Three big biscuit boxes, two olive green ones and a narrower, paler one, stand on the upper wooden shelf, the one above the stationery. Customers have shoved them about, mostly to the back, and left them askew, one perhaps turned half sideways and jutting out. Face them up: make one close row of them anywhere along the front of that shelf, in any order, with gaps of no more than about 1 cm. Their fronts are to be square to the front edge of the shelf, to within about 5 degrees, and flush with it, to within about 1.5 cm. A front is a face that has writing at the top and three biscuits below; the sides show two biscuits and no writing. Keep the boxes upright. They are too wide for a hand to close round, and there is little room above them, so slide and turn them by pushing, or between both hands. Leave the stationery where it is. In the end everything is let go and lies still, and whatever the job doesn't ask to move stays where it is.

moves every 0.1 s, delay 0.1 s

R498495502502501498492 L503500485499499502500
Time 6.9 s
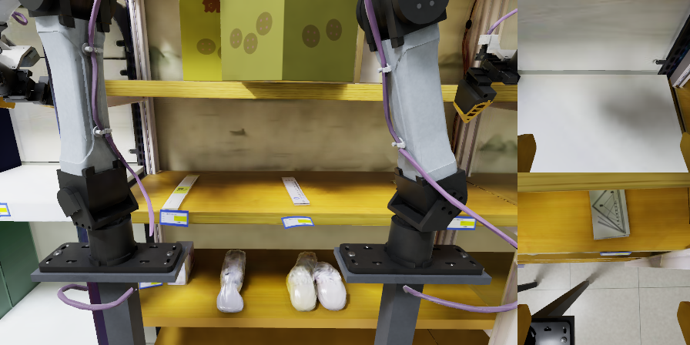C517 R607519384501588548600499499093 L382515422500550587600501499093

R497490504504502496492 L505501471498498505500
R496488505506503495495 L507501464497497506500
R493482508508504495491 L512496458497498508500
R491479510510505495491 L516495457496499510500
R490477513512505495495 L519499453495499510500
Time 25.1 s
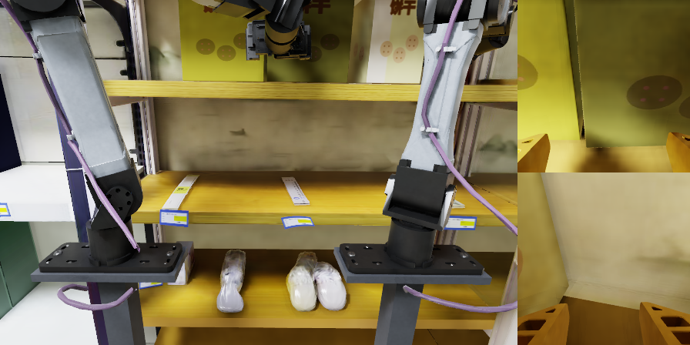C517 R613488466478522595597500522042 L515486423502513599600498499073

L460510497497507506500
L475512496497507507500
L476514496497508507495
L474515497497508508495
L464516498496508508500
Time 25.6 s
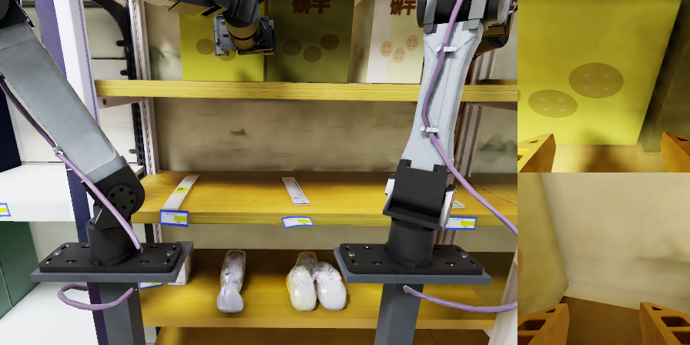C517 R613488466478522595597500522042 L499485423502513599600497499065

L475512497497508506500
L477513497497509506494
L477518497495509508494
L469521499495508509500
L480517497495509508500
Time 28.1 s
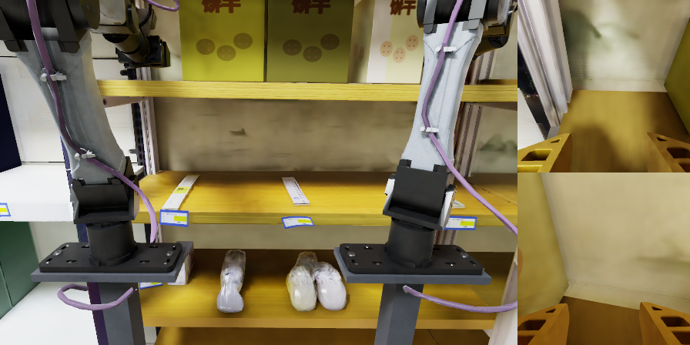C517 R613488466478522595597500522042 L441491451502520598600499498043

L515490514504509503500
L514491515504509503500
L514493514503508503500
L515494511503508503500
L515493510503508503500
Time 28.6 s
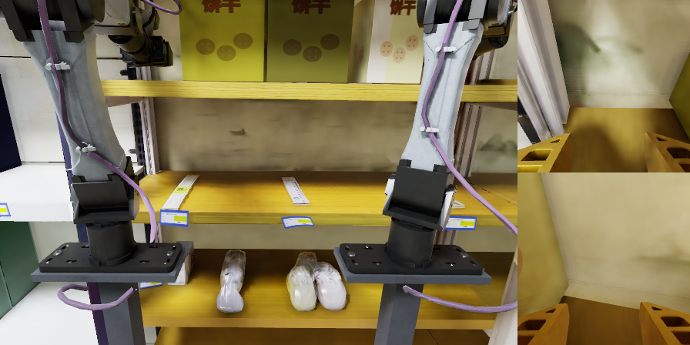C517 R613488466478523595597500522042 L441490457503519598600499497043

L514493510503508503500
L513494510503507503500
L513495509503507503500
L514495505503507503500
L513494503503507503500
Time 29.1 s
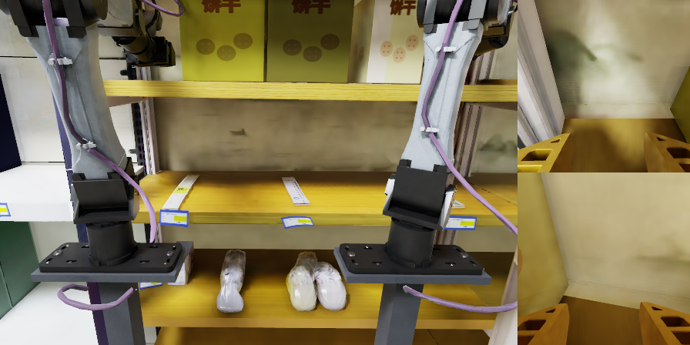C517 R613488466478523595597500522042 L442490460504519598600499496043

L512494501503507503500
L512494501502507503500
L512495501502507503500
L512495501502507503500
L512498500502507503500
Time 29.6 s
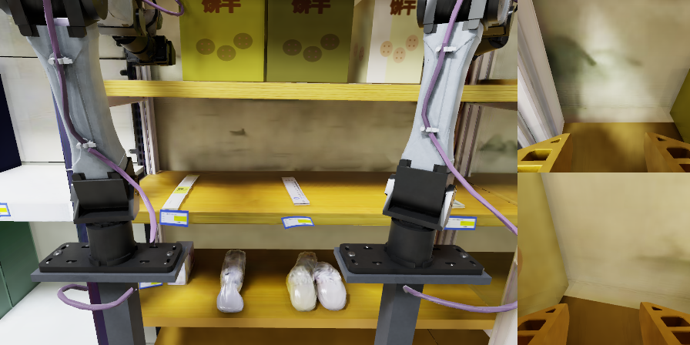C517 R613488466478523595597500522042 L442489461504517598600499496043

L512498500501507502500
L512498500501507503500
L512498500501507503500
L512498500501507503500
L512498500501507502500
L512498500501507502500
L511498500501506502500
L511498500501506502500
L511498500501506502500
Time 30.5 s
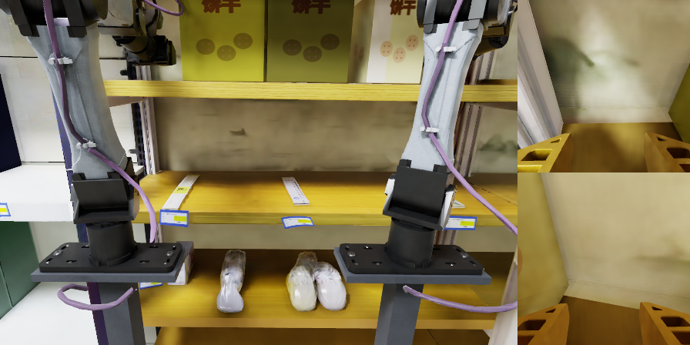C517 R613488466478523595597500522042 L442489461505517598600500495043

L511498500501506502500
L511498500501506502500
L511498500501506502500
L511498500501506501500
L511498500501506501500
L509498500501505501500
L507498500501504501500
L507498500501503501500
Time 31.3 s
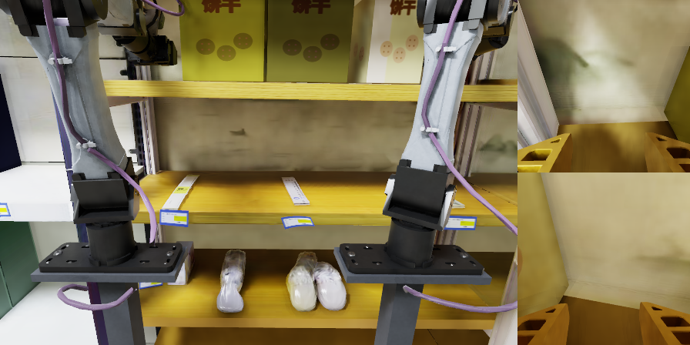C517 R613488466478523595597500522042 L443489460507517598600501493043

L506498500501503501500
L506499500501503501500
L505498500501503501500
L505499500501503501500
L505498500501503501500
L505499500501503501500
L505498500501503501500
L505499500501503501500
L505499500501503501500
L505499500501503501500
L505499500501503501500
R490500500500499500500 L510498501501505501500
R480500500500498500500 L514499501501508501500
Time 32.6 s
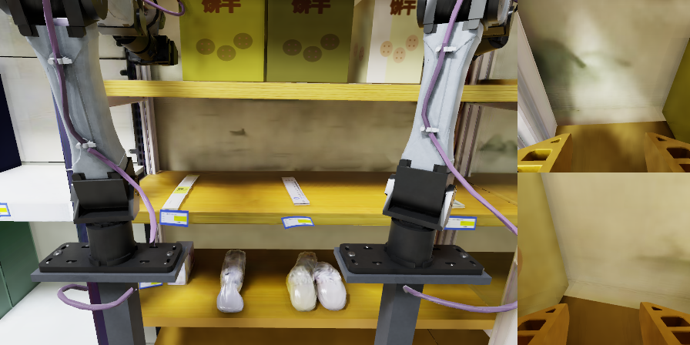C517 R613488466478523595597500522042 L444489460508517598600501492043

R467498500500495501500 L521499501501511500500
R460489498502494500500 L525499501501513499500
R457480495504494499500 L528498500500514499500
R452479493505492499500 L529498499500515499500
R449480494505490500500 L526497498501514499500
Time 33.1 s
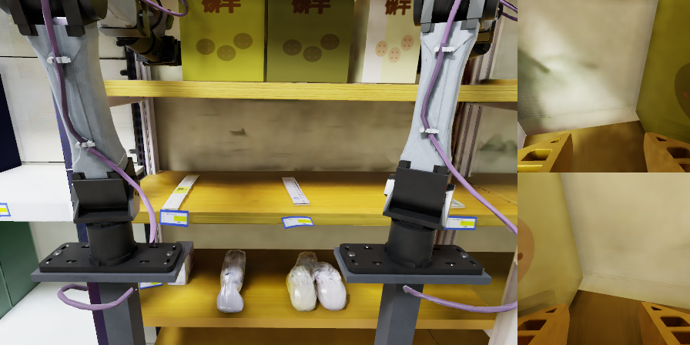C517 R603493467475526593597504525042 L451488460520516597598501479043

R451482494505490500500 L524500498500513499500
R460484494504490500500 L528500496500515499500
R467484493504490501500 L532500495500517498500
R463483492504487501500 L536500493500518498500
R458483491504484502500 L540499492500520498500
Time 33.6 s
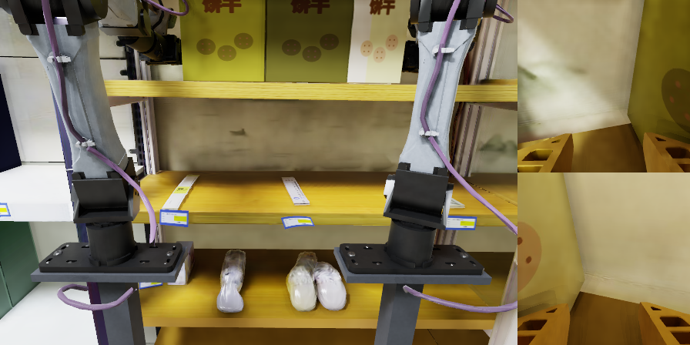C517 R595492467472525593596504528041 L452488460523516596597501477042

R466484493504487501500 L533500494500517498500
R472484494504490500500 L527500495500514499500
R473484494504491499500 L526500496500513499500
R477485495504492499500 L521500497500511499500
R481485495504494499500 L518500497500510500500
R483485495504495498500 L516500498500509500500
R486486496504496498500 L513500499500507500500
R489486496504497498500 L510501499500506500500
R492486497504498497500 L507501500500504500500
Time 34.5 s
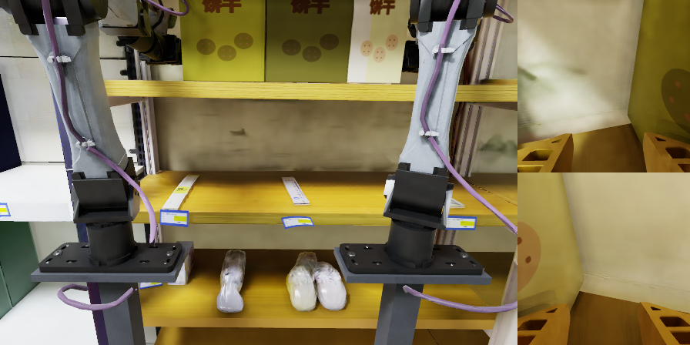C517 R595492467473525593596504527041 L452488460523516596597501476042

R493486497504499497500 L506501500500504500500
R493487497504499497500 L506501500500504500500
R493486497504499497500 L506501500499504500500
R493486496504498498500 L506501500499504500500
R493486496504498498500 L506501500499504500500
R493486496504498498500 L506502499499504500500
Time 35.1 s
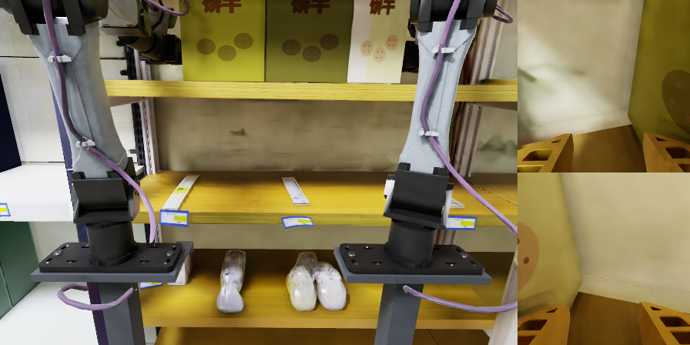C517 R595492467473525593596503527041 L452488461523516596597502476042

R493486496504498498500 L506501499499504500500
R492486496504498498500 L506502499499503499500
R492486496504498498500 L506502498499503499500
R493487496503498498500 L506502498499503499500
R493487496503498498500 L506502498499503499500
